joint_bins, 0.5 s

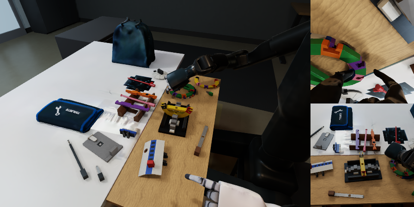R joints -42 -28 43 -2 -74 -2 45, 509 -135 22, 38 -31 -87, 65 76 1, 35, tips 9 88 177, 9 143 190, -6 89 119, -24 94 123, -44 99 121. L joints 30 38 12 -35 24 8 17, 297 364 148, 79 -36 -49, 61 39 69, 64, tips -14 88 177, -13 171 180, 3 103 116, 23 104 115, 41 111 118. Camera 312 608 570, 28 -72 -63, -93 -36 0

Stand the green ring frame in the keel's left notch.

128 128 127 129 128 127 127 90 128 128 128 128 128 128 128 128 128 128 128 128 128 128 128 128 128 128 128 128 128 128 193 128 128 128 128 128 128 128 128 128 128 128 128 128 128 128
